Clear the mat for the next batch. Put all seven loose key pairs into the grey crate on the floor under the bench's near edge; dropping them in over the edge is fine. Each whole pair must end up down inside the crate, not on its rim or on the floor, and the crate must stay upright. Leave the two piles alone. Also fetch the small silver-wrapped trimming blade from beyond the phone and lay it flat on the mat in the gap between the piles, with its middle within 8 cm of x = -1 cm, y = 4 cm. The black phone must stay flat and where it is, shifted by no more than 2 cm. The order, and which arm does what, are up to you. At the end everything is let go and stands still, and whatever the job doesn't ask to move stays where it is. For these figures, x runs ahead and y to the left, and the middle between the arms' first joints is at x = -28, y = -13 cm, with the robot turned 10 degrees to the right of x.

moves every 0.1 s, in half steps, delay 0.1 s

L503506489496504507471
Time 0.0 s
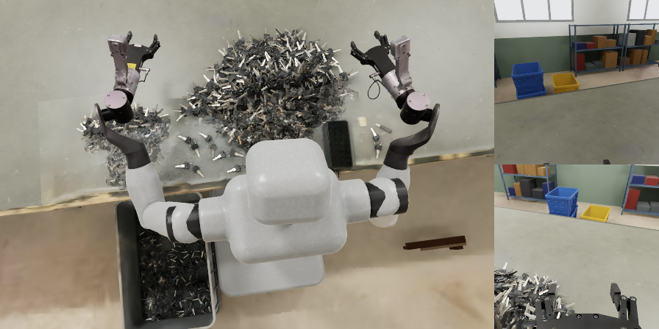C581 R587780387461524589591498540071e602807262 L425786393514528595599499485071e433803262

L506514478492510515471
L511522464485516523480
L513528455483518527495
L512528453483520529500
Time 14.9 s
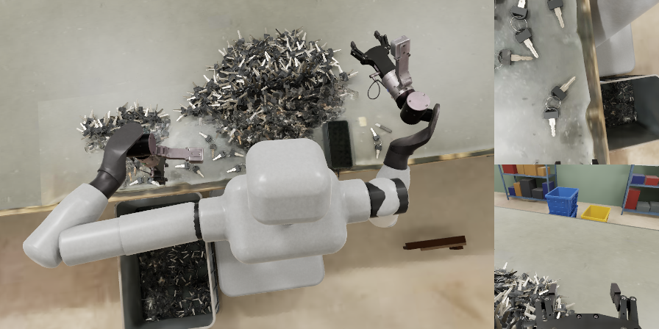C581 R587780387461524589591498540071e602807262 L436828296509599488502487401041e396732240

L527510522507498502500
L523508517504498501500
L518508514504498501500
L516506512
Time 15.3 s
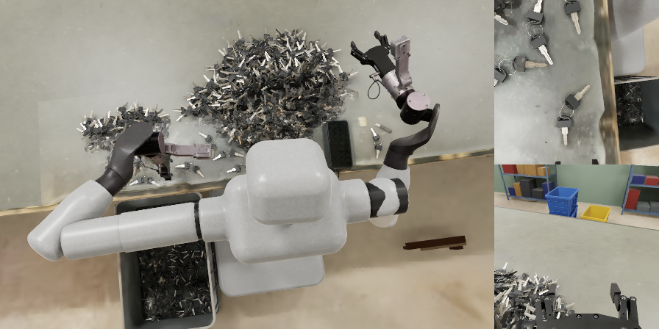C581 R587780387461524589591498540071e602807262 L440830300506599492505491400041e395737243

L513506511502498501500
L511506510
L513504509502498501500
L510504508
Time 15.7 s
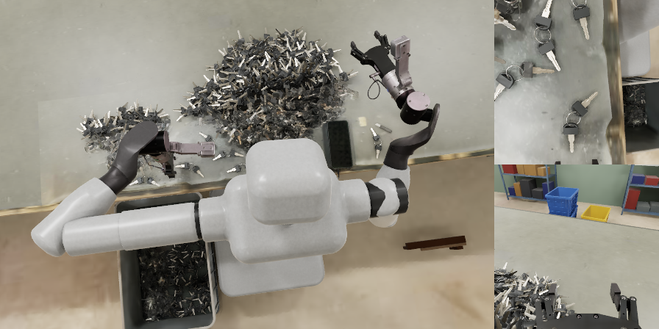C581 R587780387461524589591498540071e602807262 L442832302505600494507493400041e395741245

L509502504
L504500501
hold
hold
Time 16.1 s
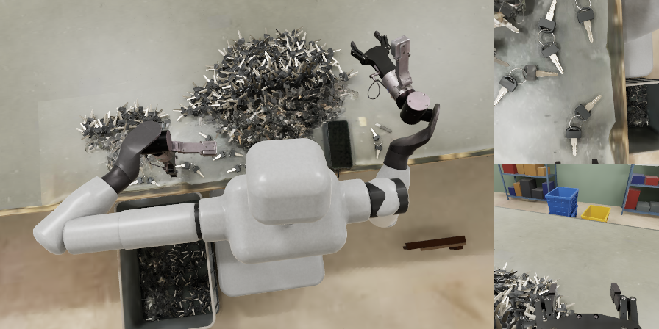C581 R587780387461524589591498540071e602807262 L443832303505600494507494400041e395743246

L515508502504500501500
L528516503
L537522498504502501500
L531520498
L526516497502502499500
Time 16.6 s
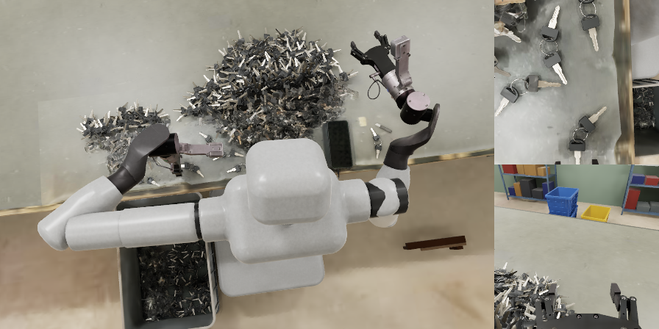C581 R587780387461524589591498540071e602807262 L448835303503600498507498400041e395746248

L515516500
L510516497
L506516498502498499500
L504516499
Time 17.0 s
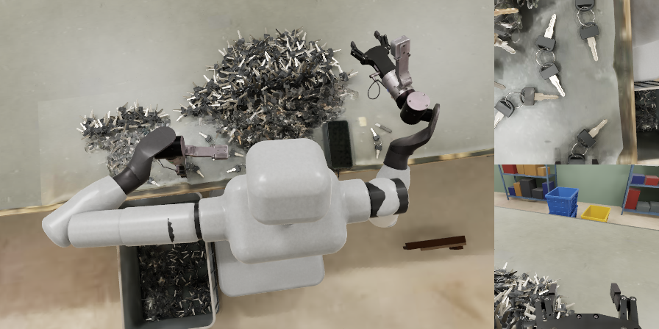C581 R587780387461524589591498540071e602807262 L451838303503600499507499400041e395750250

L503516497
L502512499
L500508500501500502489
L500506500501500502489
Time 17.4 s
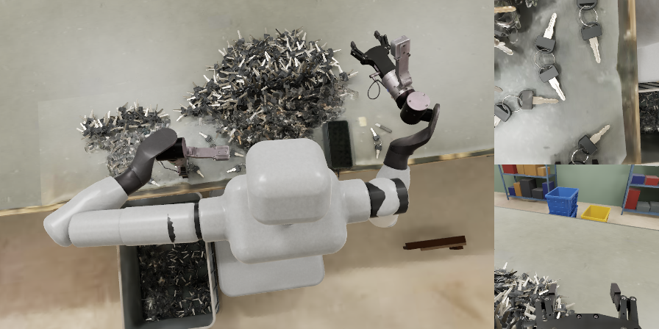C581 R587780387461524589591498540071e602807262 L451840303503600500507500400040e395751250

L501504498500500500475
L501502498500500500481
L499500498498500501488
L499500498498500501492
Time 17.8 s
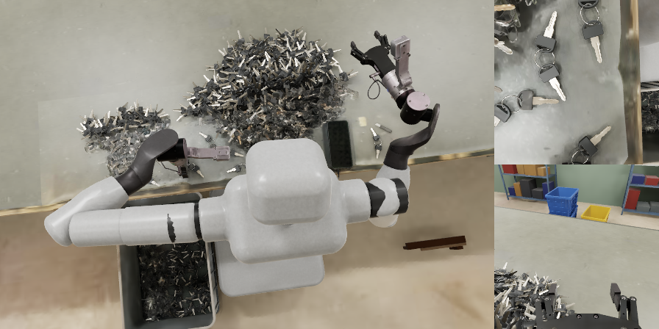C581 R587780387461524589591498540071e602807262 L451841303502600500507500400022e395752251

L501500502500500500492
L499500502500500500492
hold
hold
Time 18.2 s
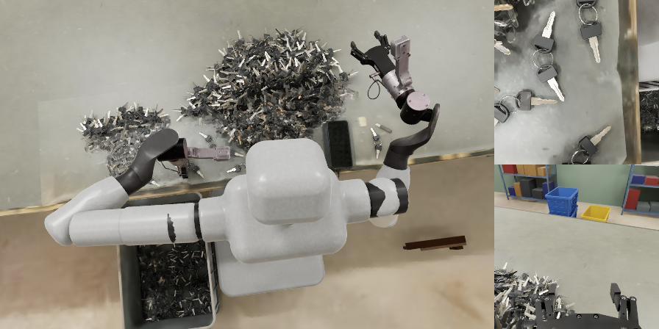C581 R587780387461524589591498540071e602807262 L451841303502600500507499400022e396752251

hold
hold
L502480499496506493490
L502462499493512488490
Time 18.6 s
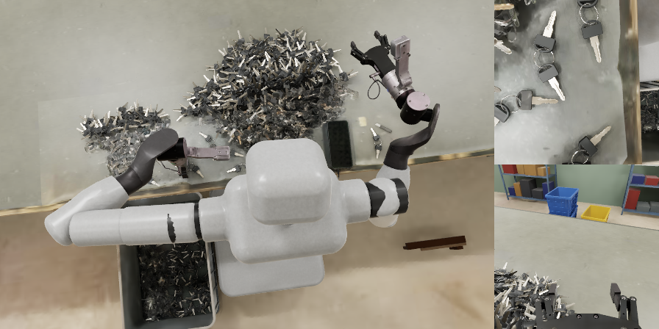C581 R587780387461524589591498540071e602807262 L452840303504600498506498400022e395751250

L488434501493514481490
L484414496490518478490
L452418482491516482490
L433432466493514483490
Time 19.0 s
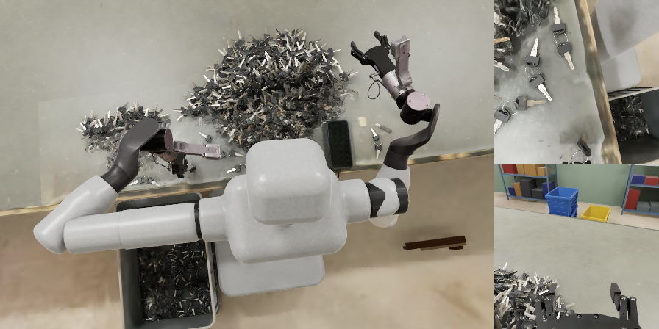C581 R587780387461524589591498540071e602807262 L451827300519598489492490401022e395740245

L423462459495510491490
L428486457497510495490
L438496455495508495490
L439500452495512495490
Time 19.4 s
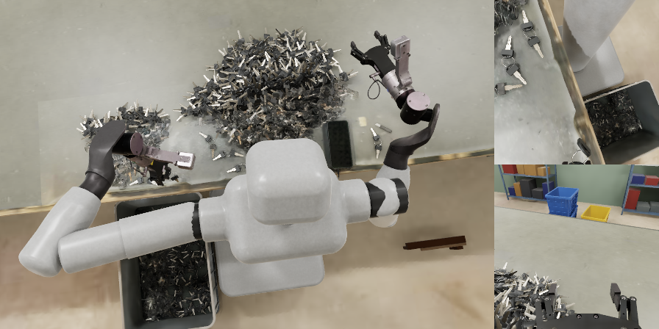C581 R587780387461524589591498540071e602807262 L438820292526595483481488402022e398724235

L443504449494516493490e520444488
L444506447494516493490e519448495
L447508442495518495490
L452512438496520493490
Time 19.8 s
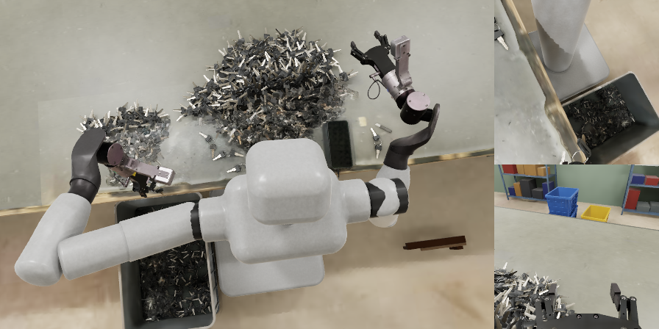C581 R587780387461524589591498540071e602807262 L427821282528593477469487406022e402714232

L459512441496520493490
L465514439495518497490
L472516435498518499490
L477516436498516499490
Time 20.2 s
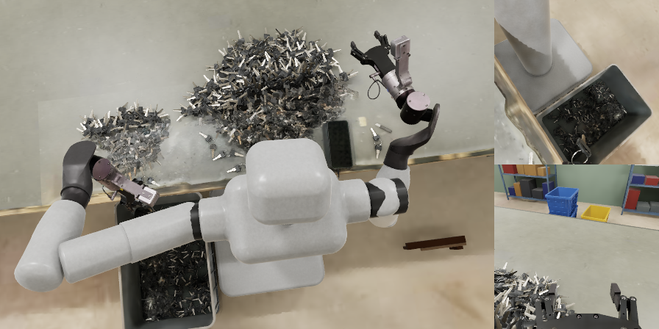C581 R587780387461524589591498540071e602807262 L419823271527592472454486412022e404710230

L487510458498508499490
L492508469500506500490
L488510470501506502490
L492508469501504502490
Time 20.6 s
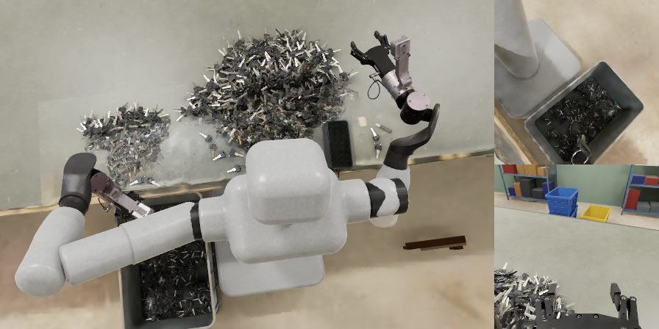C581 R587780387461524589591498540071e602807262 L416826262525592469448486416022e406708228

L495506474501504502490e506502478
L496504478501504502490e506506478
L498504486
L499504488501502502490
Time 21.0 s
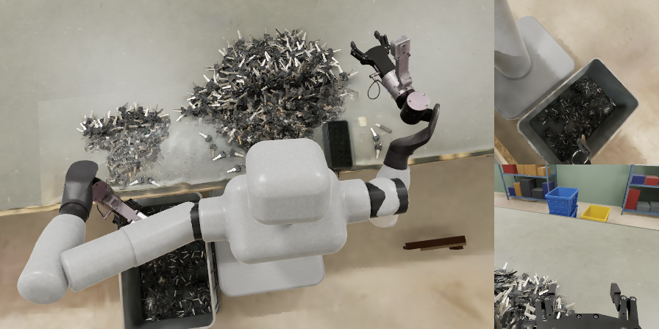C581 R587780387461524589591498540071e602807262 L414827257522592468445485418022e407708225

L498504486
L499502488501502502490
L497502488
L500502494500502500520e503506489
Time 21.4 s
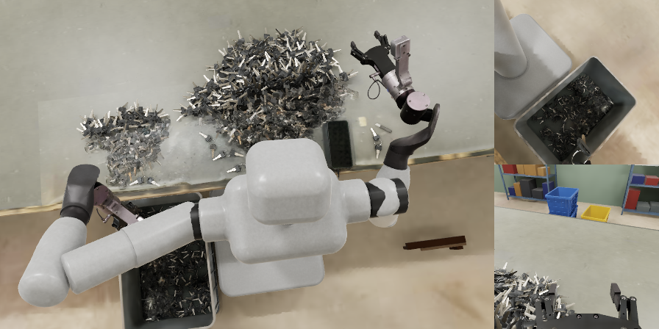C581 R587780387461524589591498540071e602807262 L413828254521593468444484418022e408708224

L501500498500502500520e501506489
L502500501502500499516
hold
hold
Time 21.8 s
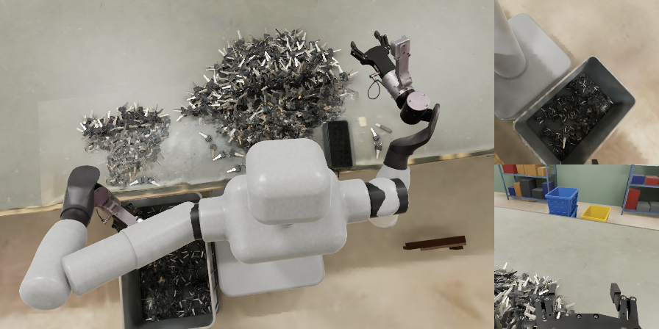C581 R587780387461524589591498540071e602807262 L413828254520593468444484419041e408708223

hold
hold
hold
hold
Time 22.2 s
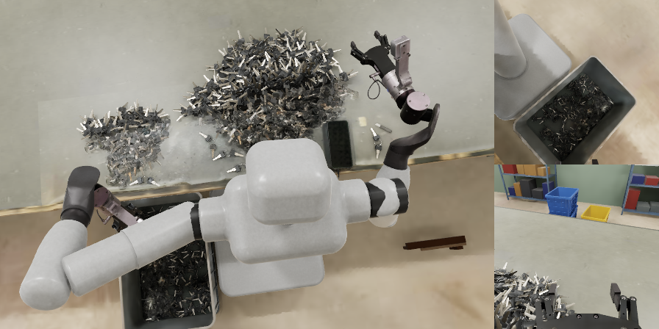C581 R587780387461524589591498540071e602807262 L413828254520593468444484419041e408708223

hold
hold
hold
hold
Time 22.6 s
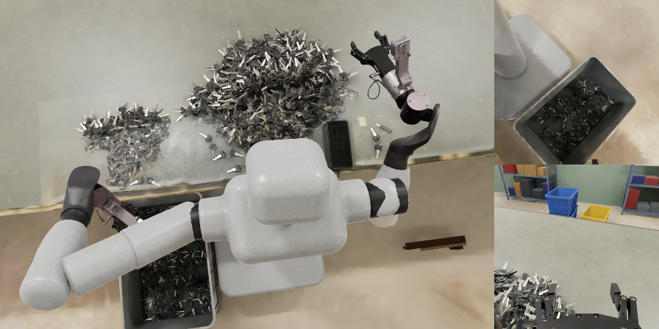C581 R587780387461524589591498540071e602807262 L413828254520593468444485419041e408708223

hold
hold
hold
L509498525505500497500
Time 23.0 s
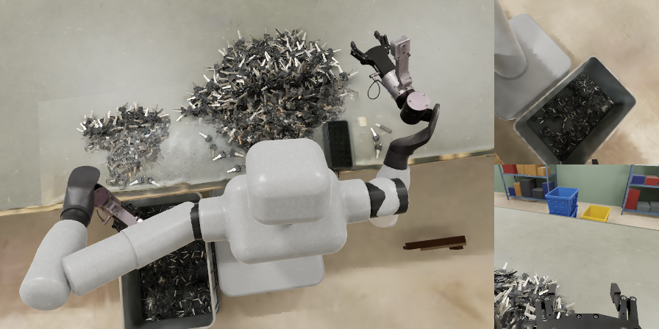C581 R587780387461524589591498540071e602807262 L413828254520593468444485419041e408708223

L517498549511502495500
L522500567517502493500
L524500572519500493500
L523498570519500495500
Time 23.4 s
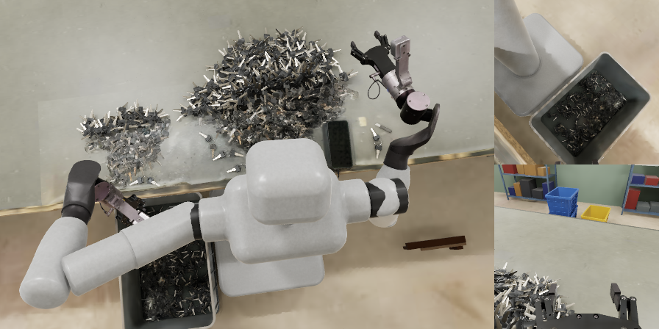C581 R587780387461524589591498540071e602807262 L417828263524594476443494418041e407710223

L525498570520498497500
L531498570520498497500
L535500567520498497500
L538500564520498497500
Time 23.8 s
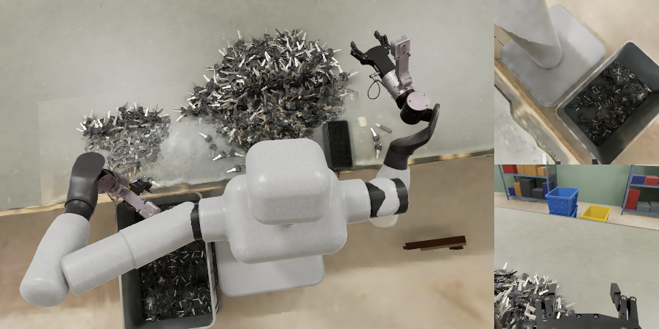C581 R587780387461524589591498540071e602807262 L422828277526596490444506417041e405714223

L540498564518498499500
L541498561516498500500
L545498558513498501500
L547498558511496501500
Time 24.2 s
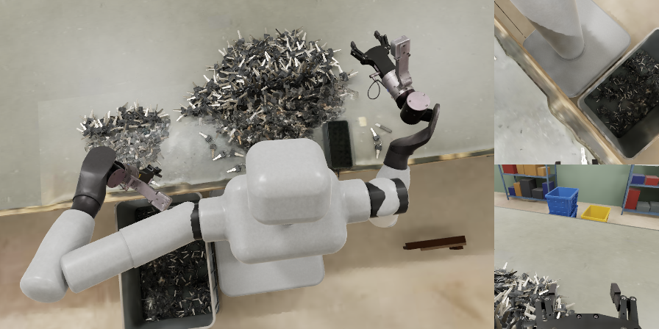C581 R587780387461524589591498540071e602807262 L429828290527596502446517417041e403718225

L549498557508498500500
L548498555502498501500
L549498557501498504500
L550498557
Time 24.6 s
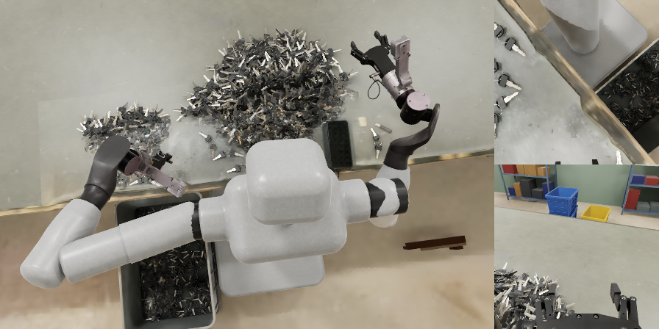C581 R587780387461524589591498540071e602807262 L438827301524597506448518416041e399725231

L552498556499502502500
L551498559495500505500
L549498559497500505500
L549502559499500504500
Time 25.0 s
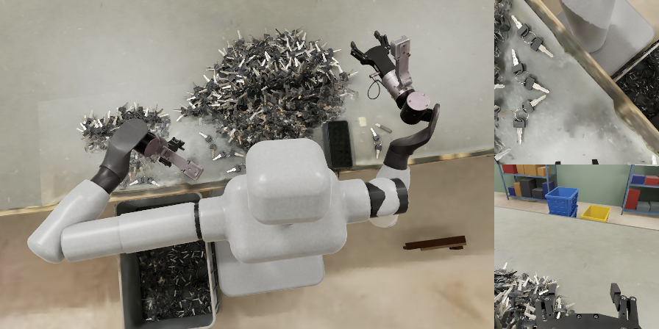C581 R587780387461524589591498540071e602807262 L447827311521598504448515416041e395739244

L549506557500500506500
L548506554500502506500
L532502535
L524506529501500502500
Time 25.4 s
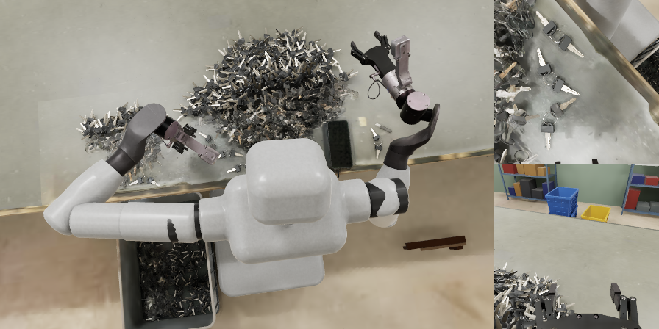C581 R587780387461524589591498540071e602807262 L456828322516599503446512416041e396751258

L519512526502498506500
L523512523e509510543
L519510518499500502500e508500537
L511506518
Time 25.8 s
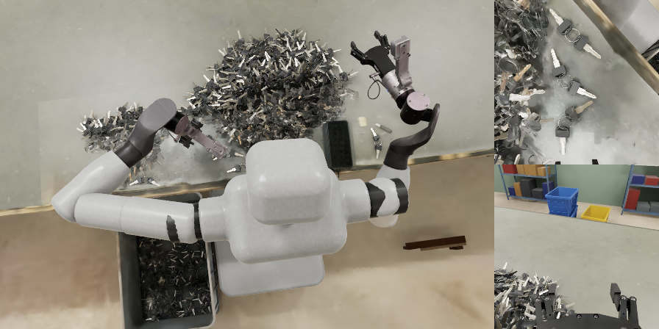C581 R587780387461524589591498540071e602807262 L460830326514599504446511416041e398755265

L510506514501500504500
L507506512
L509506510
L509506510499500502500e505486526
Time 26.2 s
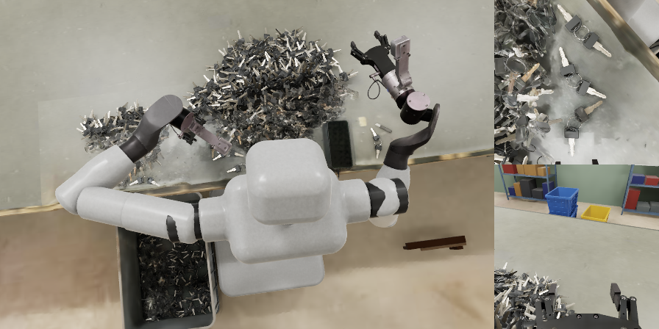C581 R587780387461524589591498540071e602807262 L462831329512599505446511416041e399756270

L508506508e503482526
L503500510
L499500504
hold
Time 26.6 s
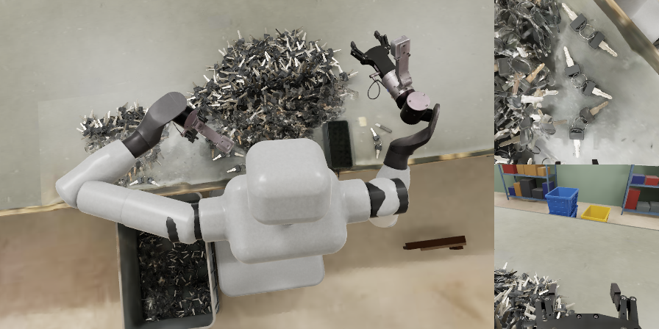C581 R587780387461524589591498540071e602807262 L463832331511599505446510417041e399754274

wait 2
L512510493497500505500
L523518486496500507500
L528522482494500508500
L524522483494500508500e514494538
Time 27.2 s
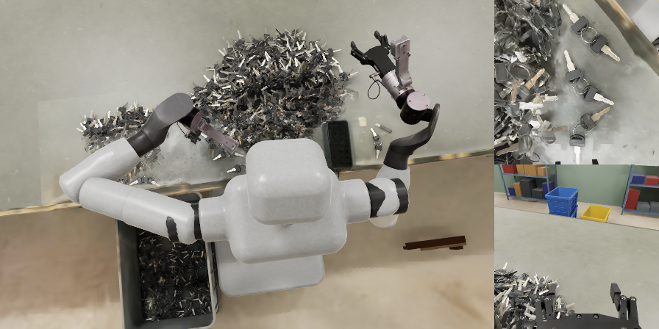C581 R587780387461524589591498540071e602807262 L466834330507600503446506416041e401756277

L521520486495500505500e512484536
L507514496
L503514497499500502500
L501514498
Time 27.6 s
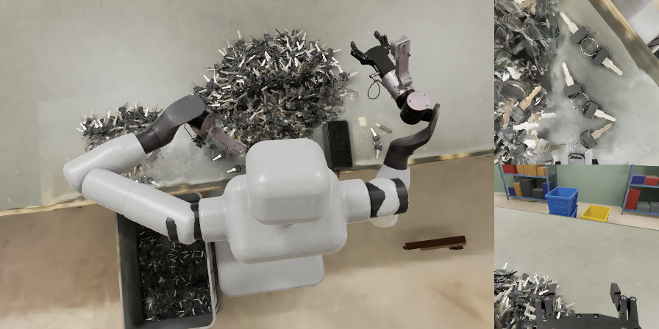C581 R587780387461524589591498540071e602807262 L469838327504600501446503416041e403754282

L503516497499500502500e508482521
L503518497e507478525
L499508502
L498504501499500502489
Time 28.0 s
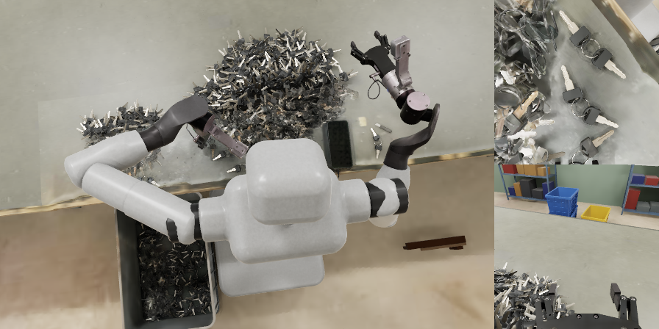C581 R587780387461524589591498540071e602807262 L470840327503600500446501416041e404752285

L498506501499500502489
L498506501500500500475e503486510
L500504500500500500481e502486508
L498502501501500502488
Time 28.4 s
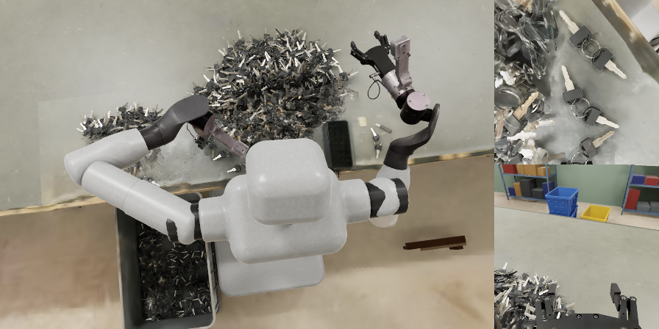C581 R587780387461524589591498540071e602807262 L470841327503600499446501416024e404751286

L498502501501500502491
L498502501500500500491
L498502501500500500491
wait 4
L500480500501492496490
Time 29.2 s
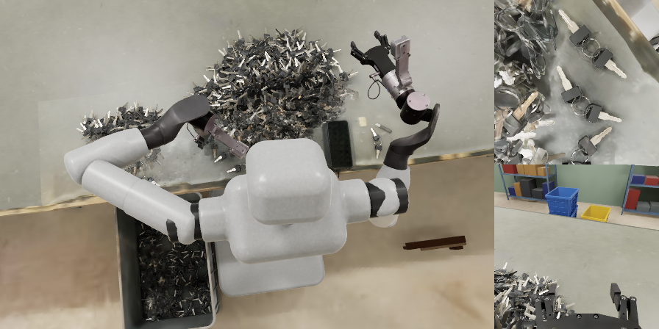C581 R587780387461524589591498540071e602807262 L470841327502600500446501416022e404750286

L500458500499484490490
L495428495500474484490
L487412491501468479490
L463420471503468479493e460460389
